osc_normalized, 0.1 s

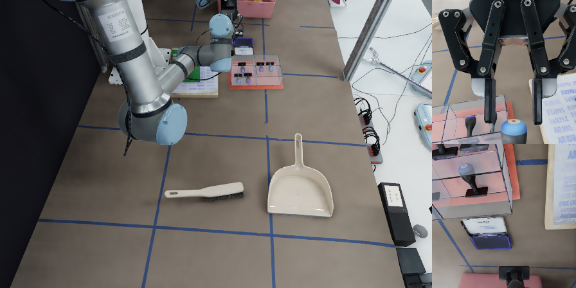R 414 16 190, 11 75 -65, -99 9 -6, 38. L 419 57 158, 8 -74 -66, -99 1 -13, 9. Camera 417 -1132 1000, -3 57 -82, 100 6 1

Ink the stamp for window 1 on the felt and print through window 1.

[0.002, 0.005, -0.004, 0.000, 0.000, 0.000, 0.23, 0.000, 0.000, 0.000, 0.000, 0.000, 0.000, 1.00]
